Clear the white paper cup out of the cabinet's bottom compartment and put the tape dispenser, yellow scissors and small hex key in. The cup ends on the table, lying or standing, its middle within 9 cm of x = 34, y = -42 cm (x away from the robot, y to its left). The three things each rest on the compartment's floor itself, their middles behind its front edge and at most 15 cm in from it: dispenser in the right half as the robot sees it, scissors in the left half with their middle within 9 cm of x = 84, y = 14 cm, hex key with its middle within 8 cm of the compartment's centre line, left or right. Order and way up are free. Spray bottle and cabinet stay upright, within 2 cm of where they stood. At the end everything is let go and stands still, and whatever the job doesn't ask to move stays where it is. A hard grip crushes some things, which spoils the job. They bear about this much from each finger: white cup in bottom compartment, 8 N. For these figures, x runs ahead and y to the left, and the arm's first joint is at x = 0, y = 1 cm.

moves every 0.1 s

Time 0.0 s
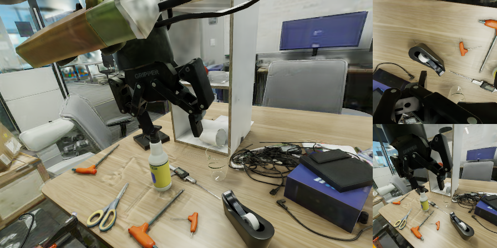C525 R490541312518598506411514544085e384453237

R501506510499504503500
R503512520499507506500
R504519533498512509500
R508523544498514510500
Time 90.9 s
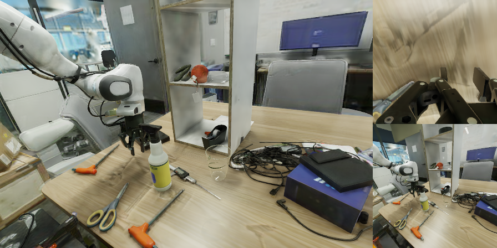C525 R439609411492599486577515562038e385482337

R477505468480528494500
R480503467480527493500e489510502
R482501465479526492500e491510502
R484499462478525491500
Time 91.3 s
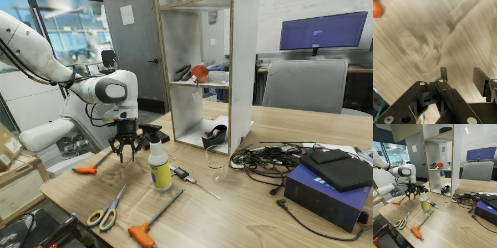C525 R428612401487595471590523536038e381484337

R485498459477525491500
R489497456477524490500
R492496453476523489500
R499494449476522488500
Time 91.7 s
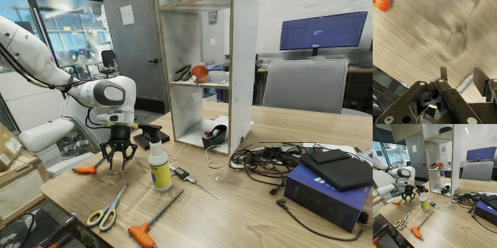C525 R421613390482588456596525511038e380486337

R504493447477521487500
R508492457482516488500
R514491460485514488500e496501498
R517489463487512489500
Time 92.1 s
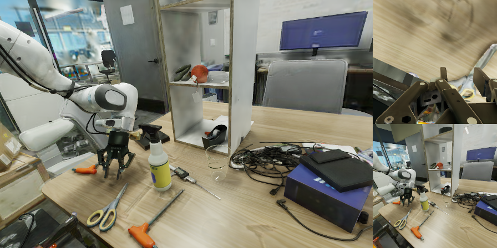C525 R421614379480582446598520494038e379488338

R518488465488511489500
R517487468489510490500
R514487474491508491500
R513487478492507492500
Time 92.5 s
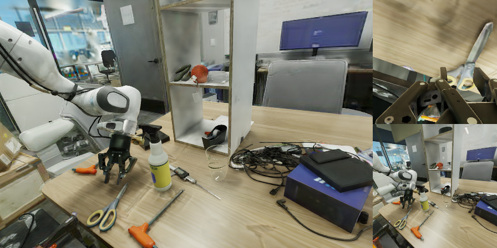C525 R424614372479579442598516486038e379488338

R513488481493506492500
R513488482493505492500e489504497
R514488482493505492500e488505497
R514488483494505492500
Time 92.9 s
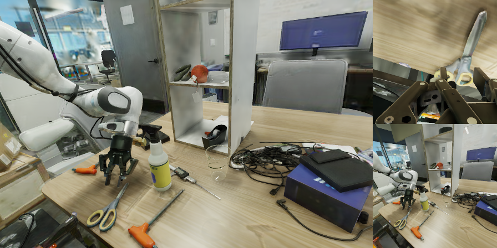C525 R426614370479578441598514484038e379488338

R513489484494505492500
R511490486495505493500
R508490489495505494500
R507490491495504494500e490505498
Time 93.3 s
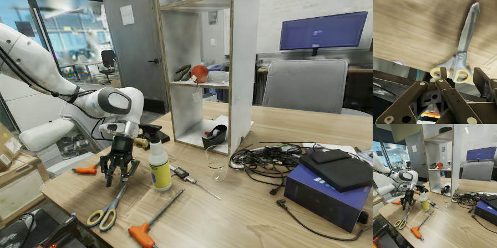C525 R428614367480578440598512482038e378489337

R506490493496504494500e490505498
R505490493496504494500
R504491494496504495500
R503492495497503496500
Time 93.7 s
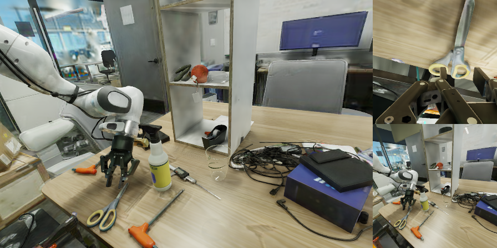C525 R428612366481577439598508480038e376489337

R503495497498502497500
R502498499
hold
hold
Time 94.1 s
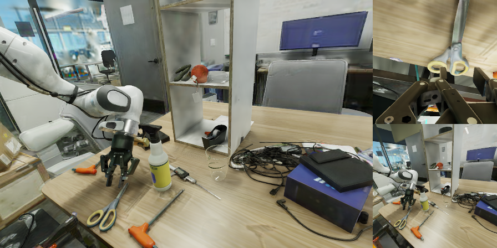C525 R429611365482576438598506479038e375490337

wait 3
R499503501
R499506501
R499509501
R498511501
R498514501
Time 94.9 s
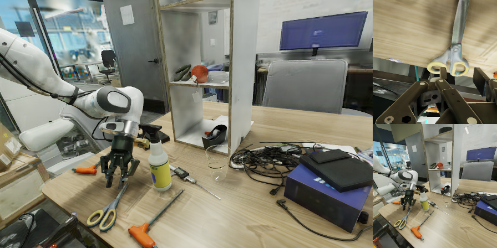C525 R429612365482576438598505478038e375491337

R498515502
R499516503
R500514504e498512504
R501514505e498512504
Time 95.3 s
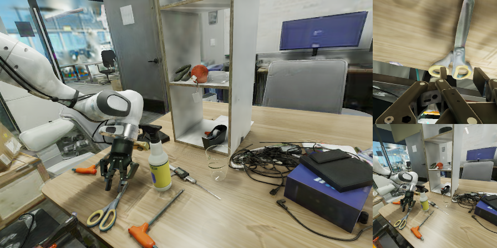C525 R428615364481576437597505478038e374493338

R502514505
R502514504
R502514503
R501515503
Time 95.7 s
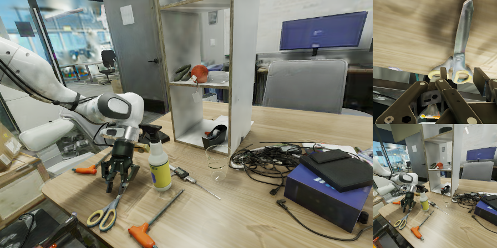C525 R428617364481576437597505477038e374495338

R501515503
R501515503
R502516504502498501500
R502515504502498501500
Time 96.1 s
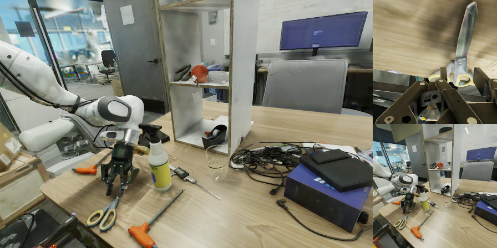C525 R427619363481575437597504477038e373497339

R503515505503498501500
R503516505503498501500e500510504
R503516505503498501500e501511504
R504516505503498501500
